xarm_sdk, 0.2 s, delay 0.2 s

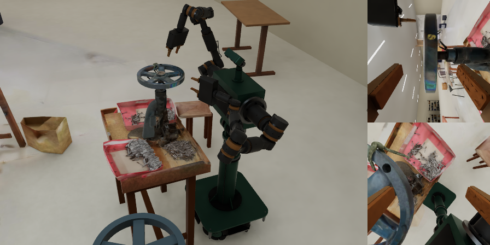R 305 -270 495, 22 -20 -95, -82 -57 -7, 72. L 286 18 425, 47 -88 2, 3 -1 -100, 55. Camera 872 1473 1243, -28 -78 -56, -94 34 0
right.set_servo_cartesian([305.1, -270.3, 494.7, -175.7, -16.8, -56.4])
right.set_gripper_position(849)
left.set_servo_cartesian([286.2, 18.0, 425.0, -88.6, 1.0, -152.3])
left.set_gripper_position(644)

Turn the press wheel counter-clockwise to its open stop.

right.set_servo_cartesian([320.9, -206.4, 474.1, -179.1, -15.8, -55.7])
left.set_servo_cartesian([286.2, 17.9, 425.0, -88.6, 1.0, -152.2])
left.set_gripper_position(643)
